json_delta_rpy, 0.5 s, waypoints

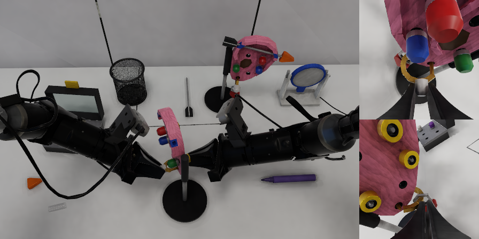R 327 -18 81, 11 90 -43, 84 -32 -45, 0. L 299 51 90, -10 -80 -59, -83 -26 49, 14. Camera 2 0 623, 62 0 -78, -1 -100 -1

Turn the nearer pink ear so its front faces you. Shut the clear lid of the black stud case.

{"right": {"position": {"x": -26.8, "y": -36.4, "z": 32.5}, "rotation": {"roll": -5.8, "pitch": -1.5, "yaw": -9.3}, "grip": 0.15}, "left": {"position": {"x": 1.1, "y": 0.0, "z": -0.6}, "rotation": {"roll": -0.2, "pitch": 0.0, "yaw": 0.5}, "grip": 0.36}}
